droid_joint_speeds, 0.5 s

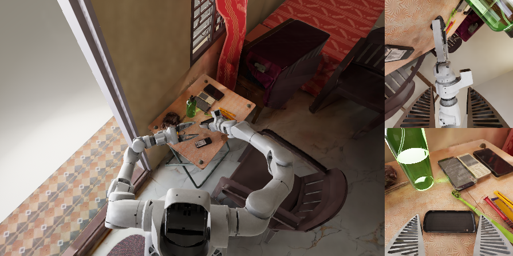R joints 16 -43 -90 -82 85 -30 -14, 690 -92 17, 56 32 -76, 49 -87 0, 118. L joints 35 21 13 -57 -172 60 46, 550 -4 154, 38 -93 0, 65 26 72, 68. Camera -123 -3 1322, 50 1 -86, 7 -100 3

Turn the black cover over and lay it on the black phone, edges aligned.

[0.00, 0.00, 0.00, 0.00, 0.00, 0.00, 0.00, 0.08, 0.00, 0.00, 0.00, 0.00, 0.00, 0.00, 0.00, 0.43]
